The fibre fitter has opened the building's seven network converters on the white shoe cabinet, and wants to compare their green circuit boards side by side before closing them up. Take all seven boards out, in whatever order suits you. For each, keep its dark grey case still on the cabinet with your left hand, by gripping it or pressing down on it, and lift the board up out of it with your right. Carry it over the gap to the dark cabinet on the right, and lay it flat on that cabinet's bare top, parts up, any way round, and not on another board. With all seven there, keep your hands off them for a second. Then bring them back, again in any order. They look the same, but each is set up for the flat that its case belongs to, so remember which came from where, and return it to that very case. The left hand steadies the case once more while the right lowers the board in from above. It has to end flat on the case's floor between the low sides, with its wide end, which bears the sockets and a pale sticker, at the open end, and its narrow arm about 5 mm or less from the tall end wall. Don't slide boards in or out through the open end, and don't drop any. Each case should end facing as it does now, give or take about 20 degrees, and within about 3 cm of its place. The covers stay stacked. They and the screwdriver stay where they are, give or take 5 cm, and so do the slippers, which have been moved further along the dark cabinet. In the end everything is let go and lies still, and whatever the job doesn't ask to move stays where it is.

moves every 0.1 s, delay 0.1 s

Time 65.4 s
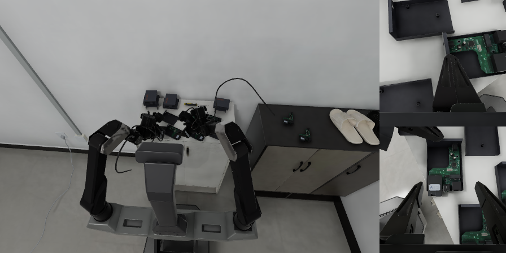C553 R488719408433563539550499586069 L467729417548559564580500440000

R494521501
R497514501
R499508499
R500503500
hold
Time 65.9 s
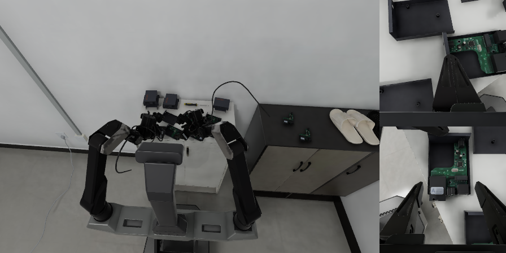C553 R485725408433564538549500587069 L467729417548559565580500440000

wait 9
R498508501
R496515503
R495520502
R495520500
R497512499
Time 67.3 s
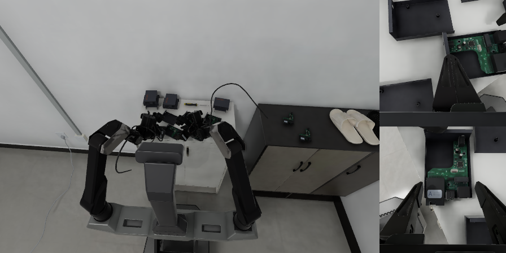C553 R484729409433564538549499587069 L467729417548559565580500440000

R499505499
hold
hold
hold
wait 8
R500500500500499500475
